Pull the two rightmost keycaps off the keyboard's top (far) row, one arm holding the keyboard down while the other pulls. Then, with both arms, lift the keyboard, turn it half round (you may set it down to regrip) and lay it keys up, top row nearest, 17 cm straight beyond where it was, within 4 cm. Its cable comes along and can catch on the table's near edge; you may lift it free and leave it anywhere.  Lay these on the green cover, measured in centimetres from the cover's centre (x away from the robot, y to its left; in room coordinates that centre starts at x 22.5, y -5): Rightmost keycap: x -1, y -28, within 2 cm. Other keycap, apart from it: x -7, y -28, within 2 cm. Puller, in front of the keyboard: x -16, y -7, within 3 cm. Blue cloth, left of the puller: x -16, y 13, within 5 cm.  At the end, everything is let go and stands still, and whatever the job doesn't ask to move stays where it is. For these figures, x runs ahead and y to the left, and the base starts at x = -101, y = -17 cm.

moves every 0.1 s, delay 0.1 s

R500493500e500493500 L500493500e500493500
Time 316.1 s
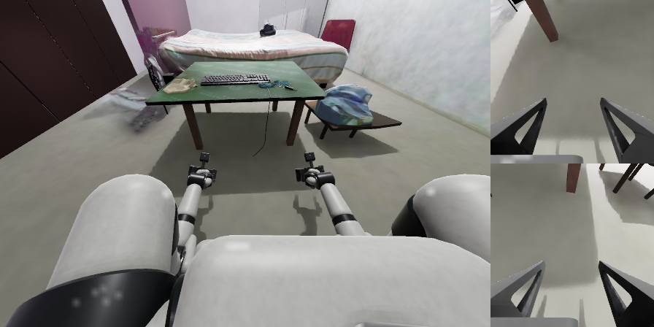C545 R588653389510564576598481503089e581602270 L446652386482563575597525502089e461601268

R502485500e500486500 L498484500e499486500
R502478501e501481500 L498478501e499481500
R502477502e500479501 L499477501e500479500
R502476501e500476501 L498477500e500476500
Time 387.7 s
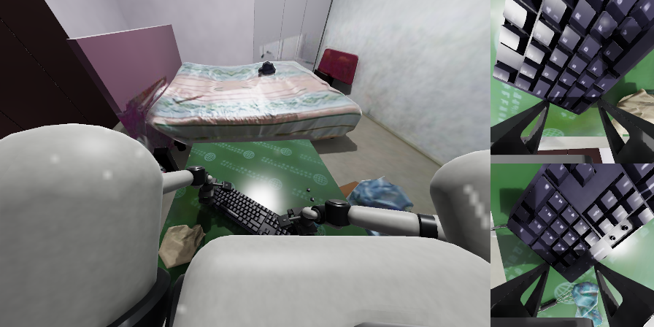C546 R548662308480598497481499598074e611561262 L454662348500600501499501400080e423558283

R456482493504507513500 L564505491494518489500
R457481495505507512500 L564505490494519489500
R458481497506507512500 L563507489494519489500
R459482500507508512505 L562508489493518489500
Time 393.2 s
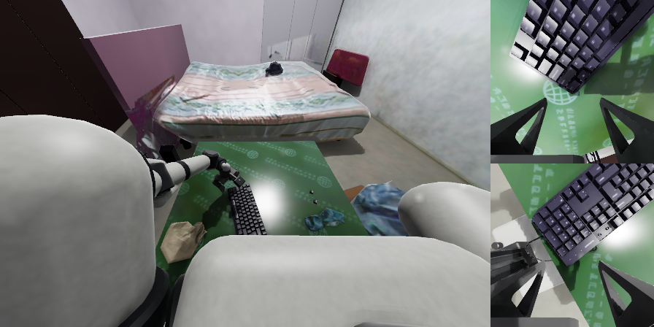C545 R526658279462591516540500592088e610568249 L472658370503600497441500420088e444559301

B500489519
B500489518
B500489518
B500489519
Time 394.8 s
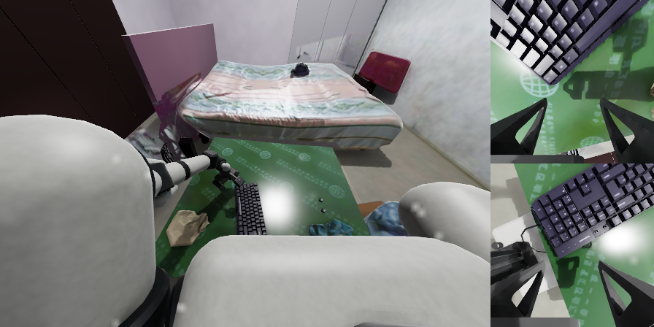C545 R529662277462591516541500591088e612572246 L475663368503600497440500420088e446563299

B501489519
B501489519
B501489519
B501489519
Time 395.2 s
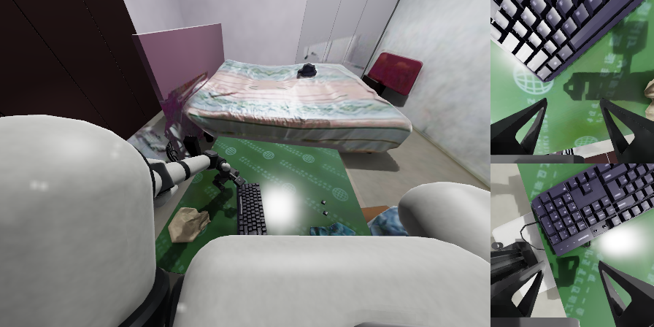C545 R535662279462591516539500592088e619572251 L479663370503600497442500419088e452563300

B501489519
B501489518
B501489518
B501489518
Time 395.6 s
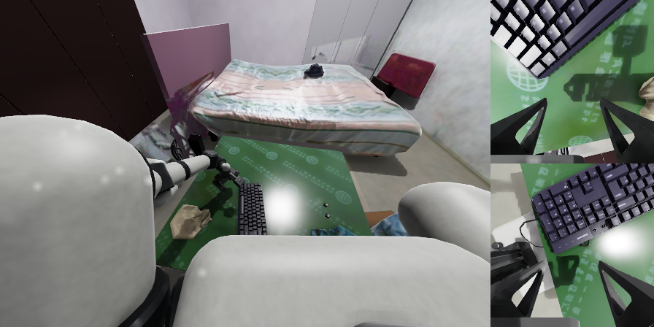C545 R530659278463591517541500591088e613569247 L477660370503600497439500420088e448560301

B501489519
B501489519
B501489519
B501488519
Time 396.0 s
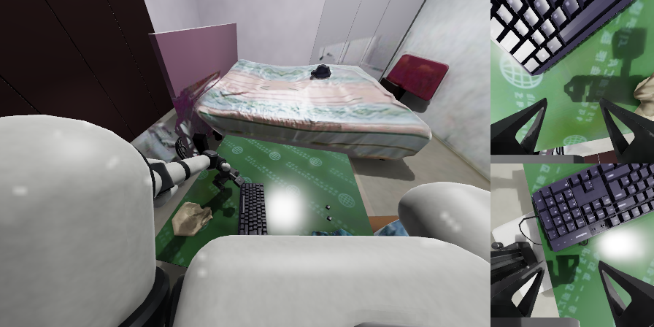C546 R527664274463591517541500591088e611574243 L474665366503600497439500420088e445566297

B501488519
B501488519
B501489519
B501489518
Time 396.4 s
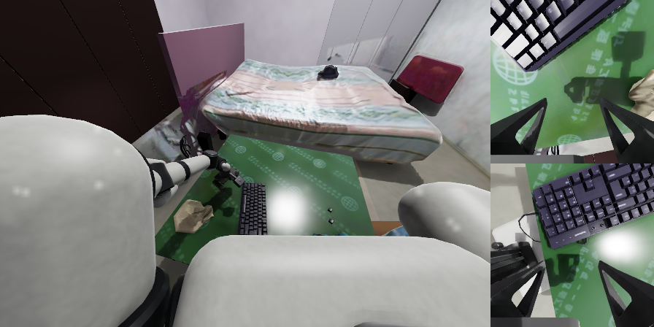C545 R526664278462591516541500591088e610574248 L473665370503600497440500420088e444566300

B501489518
B501489519
B501489519
B501489519
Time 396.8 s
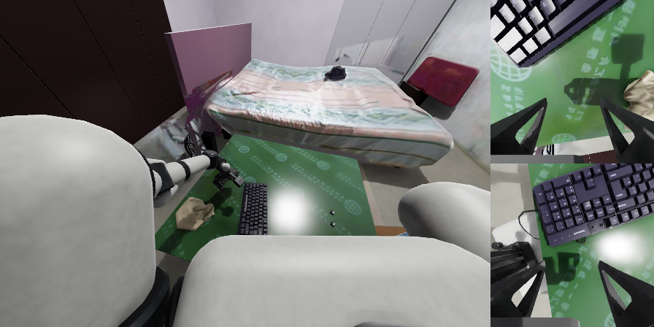C546 R527664276462591517541500591088e610575245 L473665368503600497440500420088e444566298

B501489518
B501488518
B501488519
B501488519
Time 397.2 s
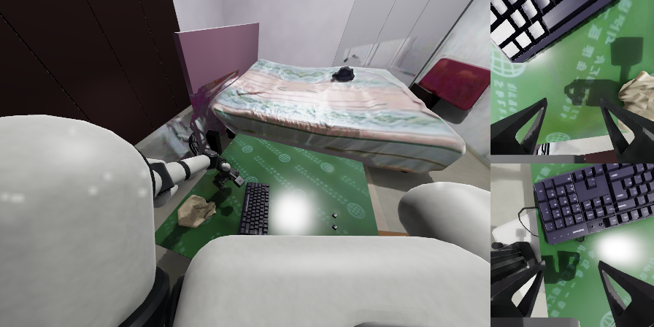C545 R529658277462591516540500592088e612568247 L474659368503600497440500420088e446560299

B500489519
B500489519
B500489519
B501489519
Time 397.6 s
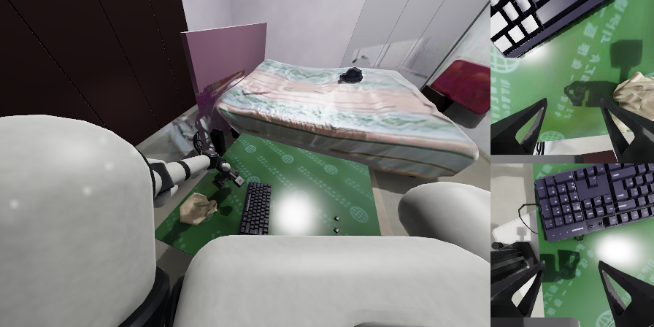C545 R532661282462591516540500591088e615571252 L478662374503600497440500420088e449562304

B501488519
B501489518
B501488518
B501489518
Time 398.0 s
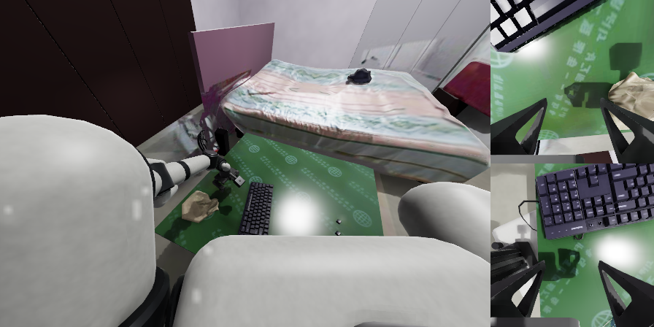C545 R529662276462591516540500592088e613572246 L475663368503600497440500420088e447563298

B501488519
B501488519
B500488519
B500488519
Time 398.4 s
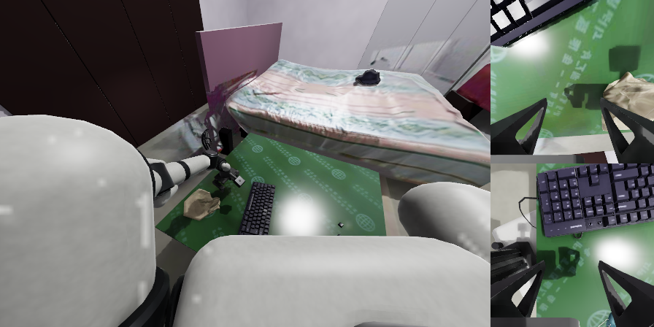C545 R529662276462591516540500592088e613572246 L475663368503600497440500420088e447563298

B500489519
B501489519
B501489519
B501489519
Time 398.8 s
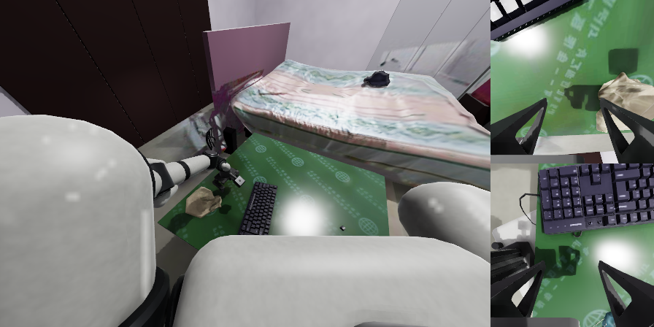C545 R529661275462591516540500591088e612572245 L475662367503600497440500420088e446563297

B501488519
B500489518
B500489518
B500492513
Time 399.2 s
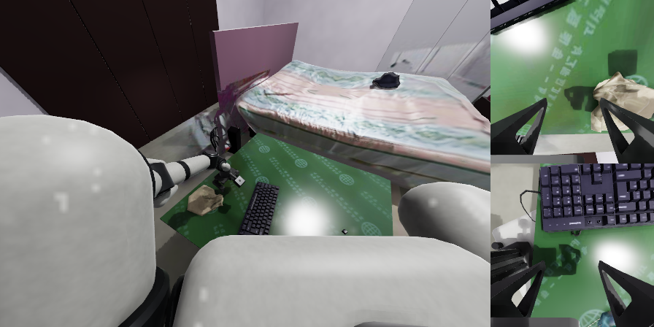C545 R528665275462591516540500592088e611575245 L473665366503600497440500420088e445566297

B500494507
hold
hold
hold
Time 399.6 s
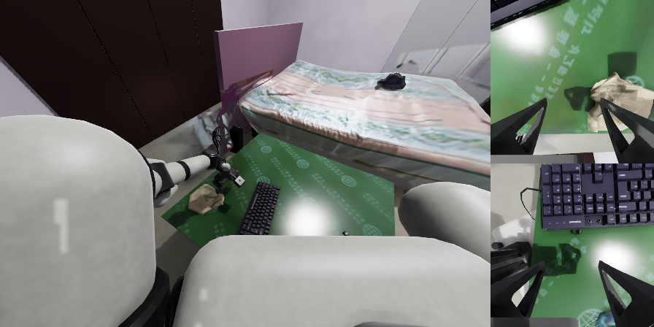C545 R529662277462591517541500591088e613572247 L476663369503600497440500420088e446564299

hold
R507499513500497498500 L496498486501495499500
R513499526500494496500 L492497473501489498500
R518498535502492495500 L486499466500487497500
R519498538502492495500 L480500468500486498500
R519498538502492495500 L482499467500487498500
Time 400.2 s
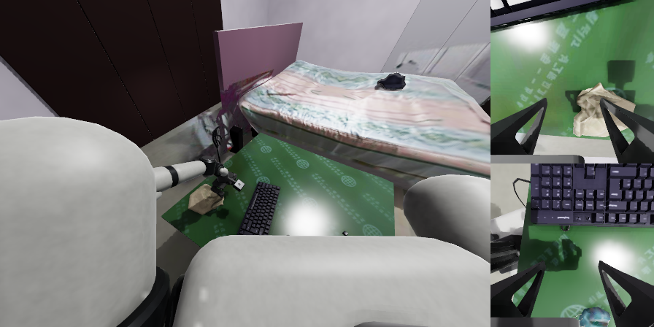C545 R531662290465593511533501595088e611569257 L470662365506600498452502412088e433561298

R519498538502492495500e500484523 L488498467500488497500
R517497537502492496500e499484523 L489498467500487497500
R514495537502492497500 L487499467500487497500
R512496535501492497500 L488499467499487497500
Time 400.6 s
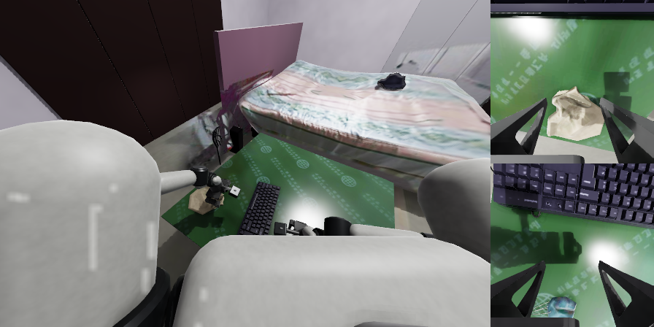C545 R540661304471595509522498598088e611563265 L466661352511599500468504405088e423557290

R511498536501491496500 L490499467499487498500
R510497541502491496500 L494499467500487497500
R508496541503491497500 L496500467500487497500
R505496540502491497495 L497501466500487498500
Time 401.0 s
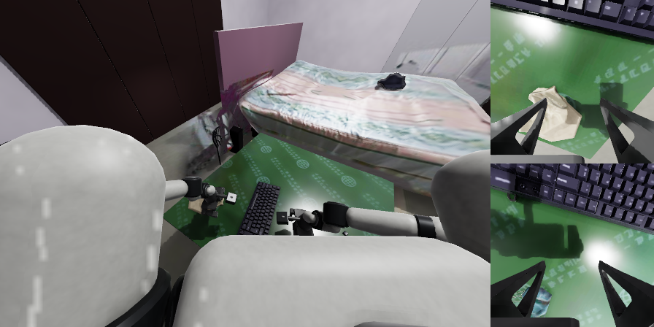C545 R545662316475597504510498600088e610561271 L464660339515599502486504401088e417554283

R503498540501491496495 L500501465500487497500
R500497542502491497500 L503501465499487497500
R496497542502490497500 L504502465499487497500
R494499540502490496500 L508502465500487497500
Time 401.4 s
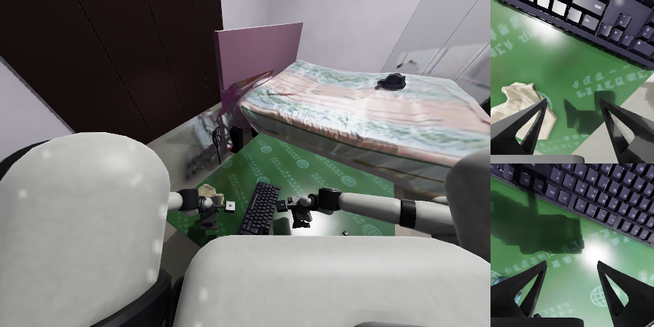C545 R548662329480598502499498600084e607561277 L464661328518598505502505400088e413552278

R491499540502490497500 L510502464499487497500
R487498539501490497500 L513503463499487497500
R488499540501491496500 L514503465499487498500
R484499539502491497500 L517503464499488497500
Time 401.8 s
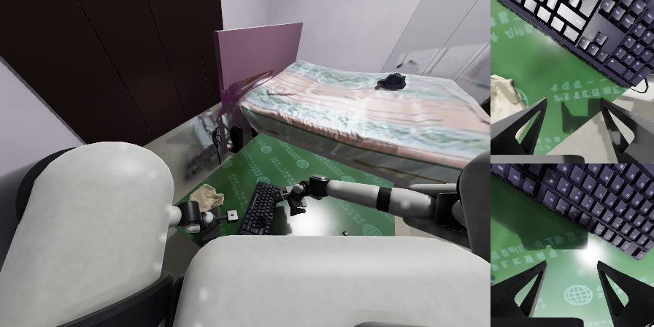C545 R547663345487599499484499599084e599564286 L469661314521597510523505403088e411554272

R483499538502491497500 L518503464499488497500
R484500537501490497500 L517503464499487497500
R484499535501491497500 L516503466499488497500
R487497524501494498500 L509502477499493498500
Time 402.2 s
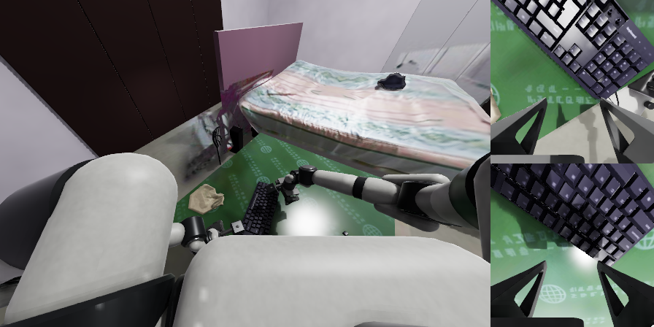C545 R544665358492600498473500596084e590567294 L476662302524596513539503408088e411558268

R488498519501495499500 L507501482499494499500
R491500518500495499500 L507500484500493499500
R493499518500496498500 L510500483499494498500
R491498516501496499500 L507500485499495499500
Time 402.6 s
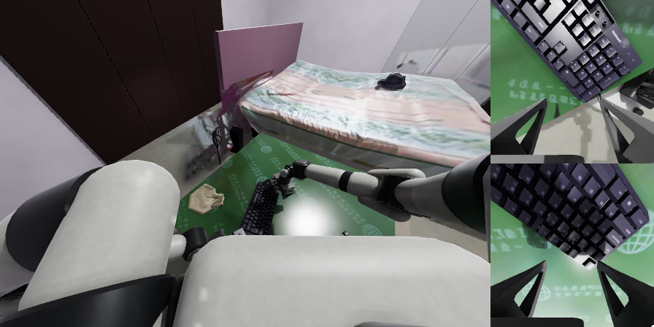C545 R542665367496600498466501594084e582568300 L479664293523596515548502413088e411561264

R491498513501496500500 L507499489500496499500
R493499510 L507499491500496498500
R495498509501498499500 L506499492500497498500
R494498509501497499500 L506499493500497499500
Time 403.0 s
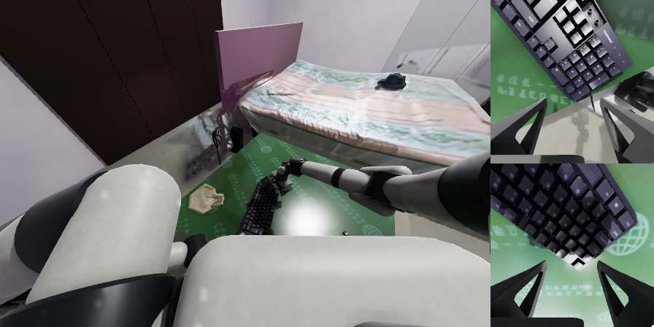C545 R540665371496600498463501593084e578568302 L481664290524596516553501415088e411563263

R494498509 L505499492500497499500e500506491
R495498509500498499500 L505499492500497499500e500506490
R496498506 L502499495
R495498503 L498500498
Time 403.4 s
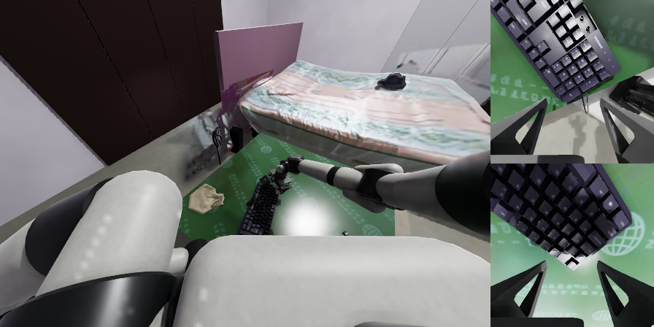C545 R539665374498600498461501592084e574568304 L484664286526595516556499417088e411566260

R497498501 L498498503
R498498501 L498498503
R499499501 L498498503
L498499502
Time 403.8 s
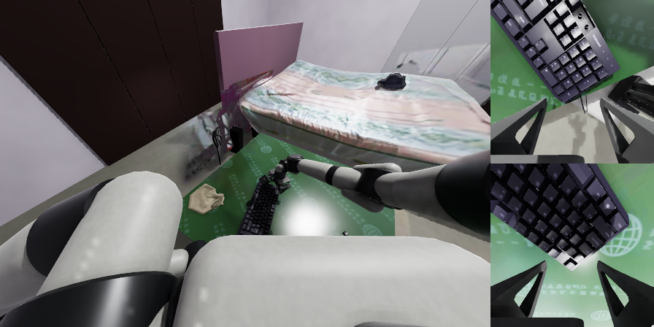C545 R539665374498600498461501592084e573568304 L484664286526595516556499417088e411566259

R498498501 L499499501
R498498501
hold
R499499501
hold
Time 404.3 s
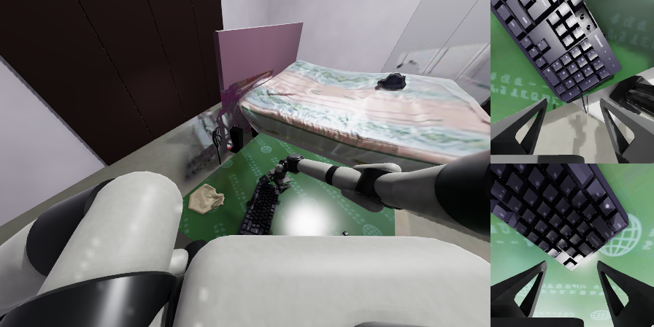C545 R538665374498600498460501592084e573568304 L483664286525595517556500417088e411566259

hold
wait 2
R502501502500502501500 L496502503500502500500
R505502504500503501500 L492504505500503500500
R505509502 L494509504
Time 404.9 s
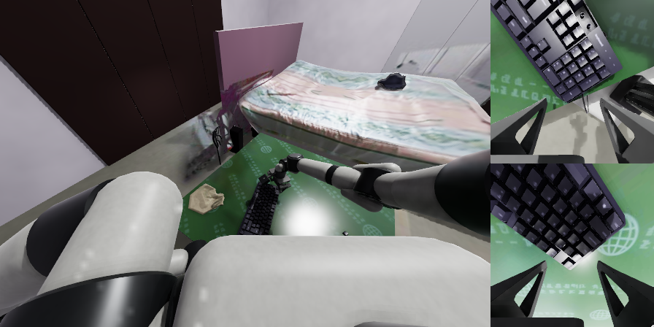C545 R539665375498600498461501592084e573569304 L483664286525595517555500417088e411566259

R502514500 L495514504
R497517497 L501514502
R496517496 L506513502
R495512495 L508510501
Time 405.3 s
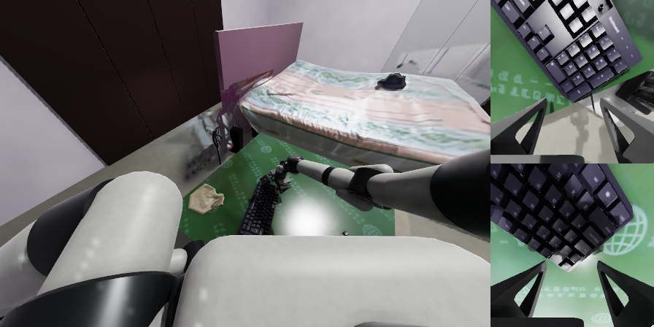C545 R540669376498600499462501593084e570570305 L480669288523596517554502416088e411567260

R495508494 L508507502
R495505495 L509504504e503511493
R494505494 L508503504e503511492
R493505492 L510500501
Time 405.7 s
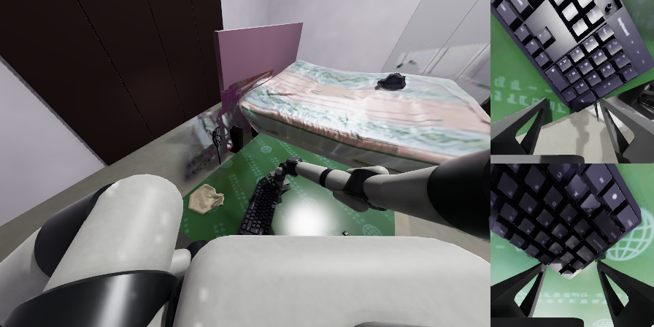C545 R539671375498600498463501593084e568571305 L481672290523596518555503416088e413570259

R491505490 L511498502500501497500
R490507487498499501500 L510495510502500497500
R490508485496499502500 L510494514503500497500
R489508483496499502495 L511493517504500497495
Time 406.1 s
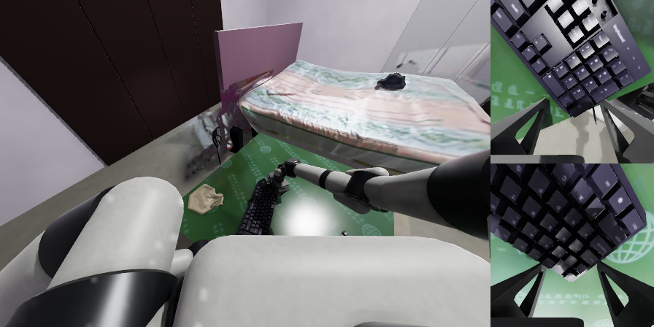C545 R538672374499600499462501593084e569572304 L482672290524596517554502416088e413572258

R487509481496499503495 L513491521505500496495e503508496
R484508479496499503490 L516488526506500495490e503509496
R481508476494498503495 L518484531509499495490
R478505473493497504495 L518477536510499495490
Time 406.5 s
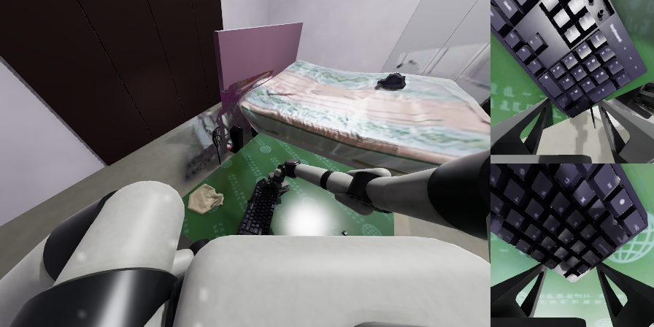C545 R538671374499600499463500593081e570571304 L483672290524596515554499416081e413573256

R475501471493496505495 L520471540511499494490
R474494472493496505505 L519464540512499494495
R474489473493496505500 L517459540512499494495
R474497472492496505500 L518465539512499494495
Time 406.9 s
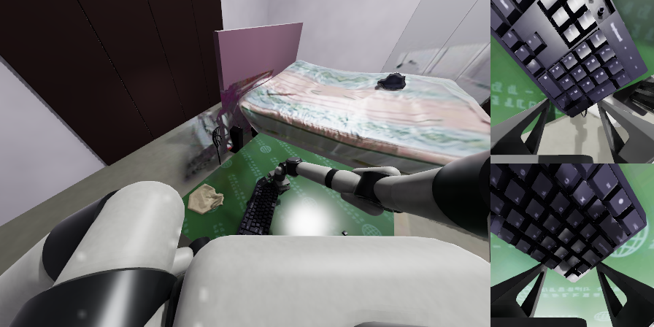C545 R538667373499600500463500593081e574570303 L483669289524596514553499416080e413572256

R475508471492496504500 L519474538512499494505
R475514468491495504500 L519479536511499494500
R475514469491495504500 L518480536512499494500
R474514469491496504500 L518480536512499494500
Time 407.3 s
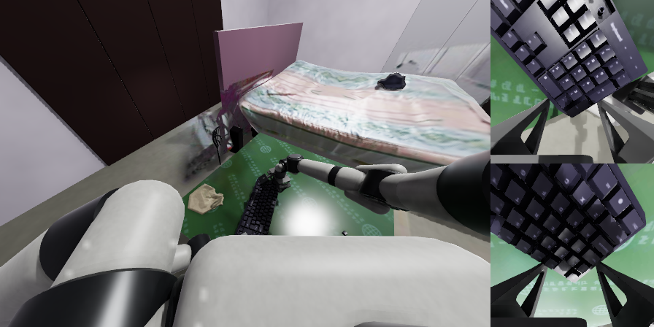C545 R538663374498600501463499593081e576568303 L483666290524596514554499416080e412570257

R475514469492496504500 L518480536512499494500
R474514469492495504500 L518480536512499494500
R474514469491495504500 L518480537512499494500
R475514470491496504500 L519480537512499494500
R474514470492495504500 L519480537512499494500
R474511470492496505500 L516477539512500495500
R473509471492497505500 L513475541512501495500
R473503473492500505500 L507470547511504496500
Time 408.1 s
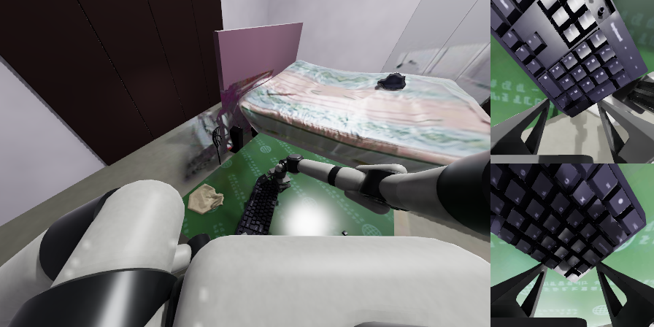C545 R538663374499600501464499593081e576568303 L483665290524596514553499415079e411569257

R472499474491502505500 L502467551510507496500
R471494476492503505500 L499463556510509496500
R468491477492504506500 L498462558510511497500
R467487477492504506500 L498458558510512497500
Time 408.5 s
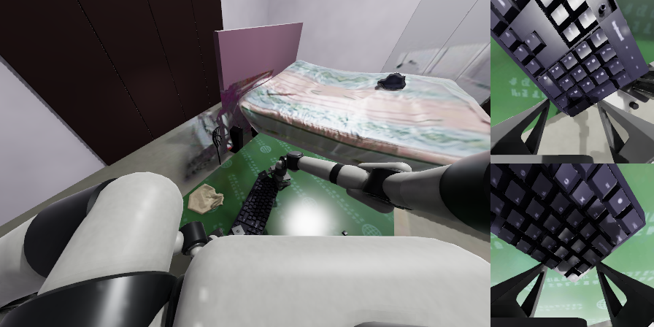C545 R538658375498600500473499596081e577567303 L475660296522597509545498411079e409561261

R466484476492504506500 L500455557510512497500e497462520
R464482476492504506500 L501455555510512497500e499462519
R464482476492504507500 L503456556510513496500
R463479476492503507500 L504455554509514497500
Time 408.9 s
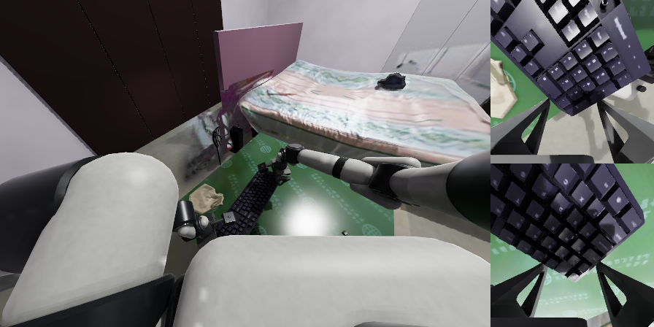C545 R538648377498600501486498599080e580563304 L465651307518598504533498406079e407547266

R462477474492503507500 L505453551508515497500
R461474475492503506500 L506451552508515497500
R460474475492502506500 L507452550508515497500
R458476474492502507500 L508455548508515497500e504475507
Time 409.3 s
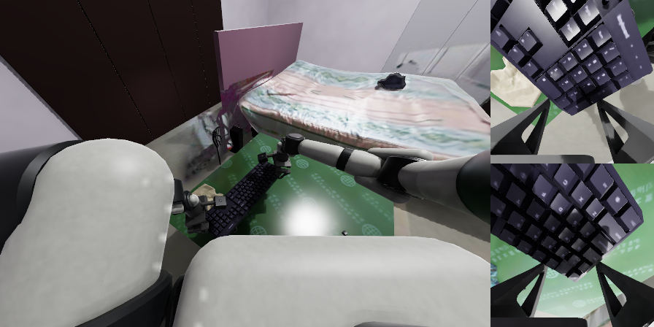C545 R537638377498600502499498600080e581559304 L457641316515599500521497402078e407537267

R458477472492502507500 L508457547507516497500e505478507
R458478472492502507500 L511457547507516497500
R459477474492501507500 L514457547507516497500
R457482473492501507500 L515463545506517497505
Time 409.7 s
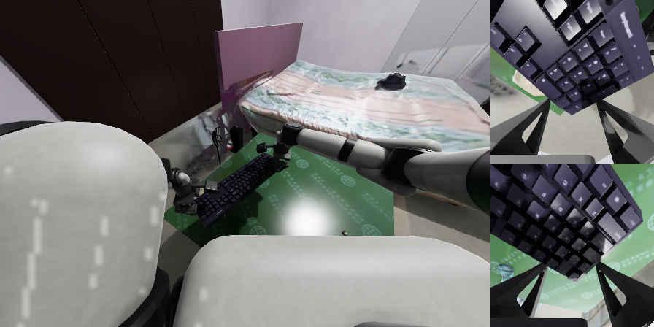C545 R535625378498600503514497599080e582554306 L447628329509600498507497400078e408527267

R455485474492501507500 L515469545506517497500
R453486475492501507500 L516473544506516497500
R451485475492500507500 L518474542506516497500
R454491475493497508500 L525480531505513496500
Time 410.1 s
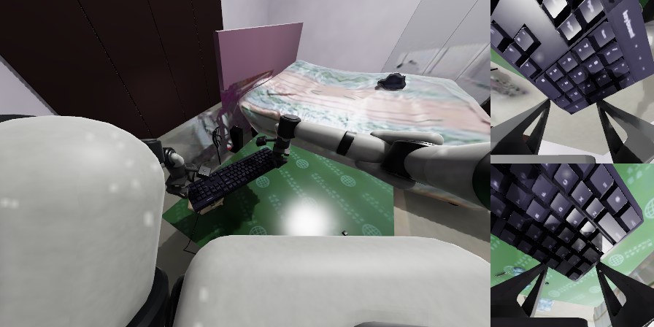C545 R534618377498600503528498596080e580551307 L439620341505600498494498400077e408526269

R454497475493496508500 L529486528505512495500
R454501475493497508500 L530490529504513494500
R452500477494497508505 L529490532505514495500
R453501478493495508500 L534491522504511494500
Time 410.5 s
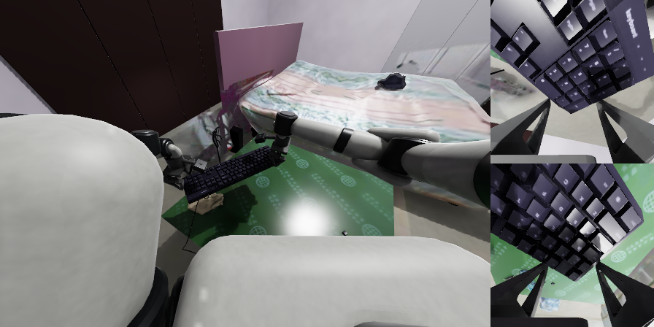C545 R532616377498600503535497594079e579550308 L435618349501600498486498401076e409527272

R454501478493495508500 L537492519504510493505
R455500478493495508500 L538492520504511493500
R455499478494495508500 L539493520503511493500
R455499478494494508500 L540493518503511492500
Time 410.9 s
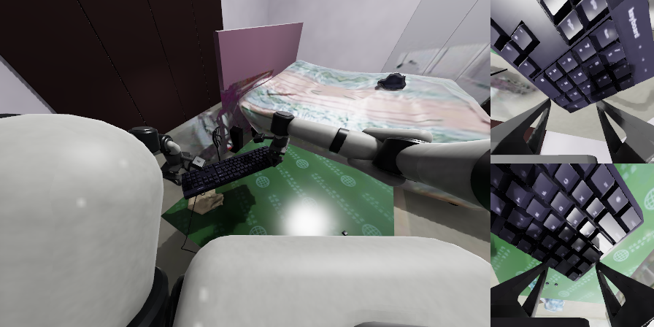C545 R531616376498600503539498592078e577551309 L432618353499600499482499402076e409529274

R454499479494494508500 L540493518503511492500
R454498479494493509500 L540493516503510492500
R455498480495493509500 L542493515504510492500
R455498480495494508500 L542493516504510492500
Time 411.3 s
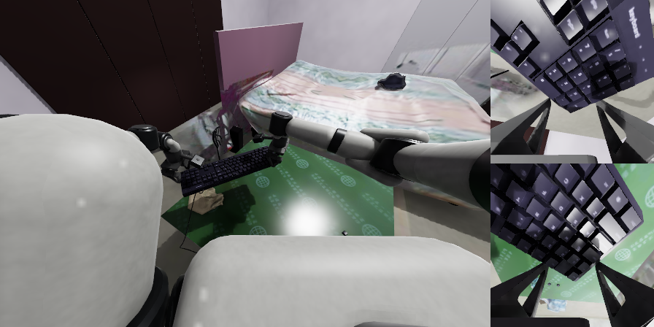C545 R531617376498600503541498591078e576551309 L431618356498600499479499402075e410531276

R455498479494494508500e488499504 L542493515503510492500
R456497480494493508500 L544493512503509492500
R458497480494492508500 L546494510503508491500
R458497481495491508500 L547494510503508491505
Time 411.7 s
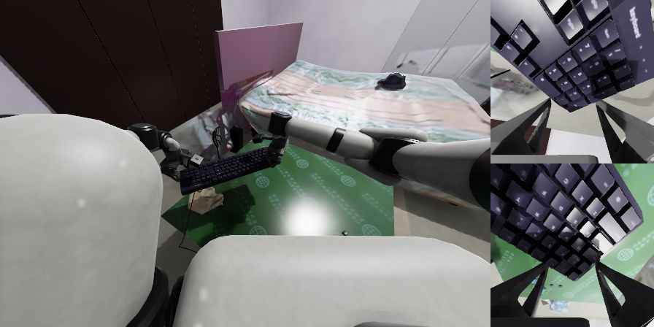C545 R530617376498600502543499590078e575551309 L430618358497600500478499403075e410531276

R458497481495491508500 L547494510503509491500
R458496481495491508500 L546494510503508491500
R457496481495491508500 L546494510503508491500
R457496481495491508500 L547494510503508491500
R458496481495491508500 L547494510503508491500
R458496481495491508500 L547494510503508491500 B501501495
R457496481495491508500 L546494510503508491500 B502504489
R457496481495491508500 L547494510503508491500 B502506484
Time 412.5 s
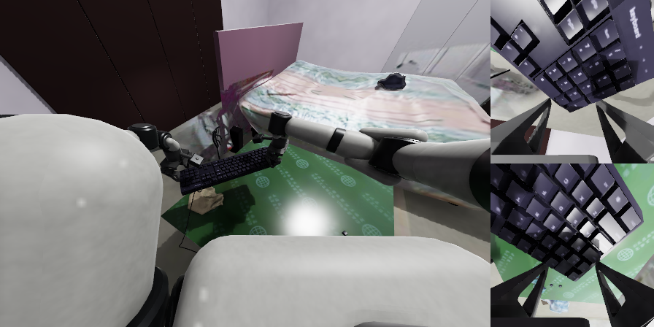C545 R530617376498600502543499590078e575551309 L430618358497600500478499403075e410531276

R458496481495491508500 L547494510503508491500 B502508482
R458496481495491508500 L546494510503508491500 B502509481
R458497481495491508500 L546494510503508491500 B502509481
R458497481495491508500 L547494510503508491500 B502509481
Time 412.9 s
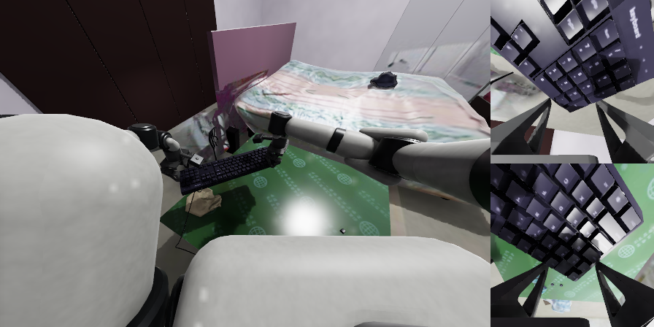C545 R532616369498600502543499590078e577550303 L431617351497600500478499402075e412530270

R458496481495491508500 L547494510503508491500 B502509481
R458496482495491508500 L546494510503508491500 B502509482
R458496481495491508500 L546494510503508491500 B501510482
R457496481495491508500 L547494510503509491500 B501510482
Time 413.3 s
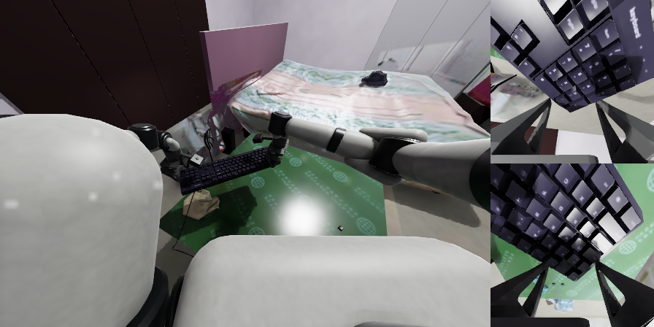C545 R532617371498600502543499590078e578551305 L432617353497600500478499402075e412531272

R457496481495491508500 L547494510503508491500 B501510481
R458496481495491508500 L547494510503508491500 B502509481
R458496481495491508500 L546494510503508491500 B502509481
R458496481495491508500 L546494510503508491500 B502509481
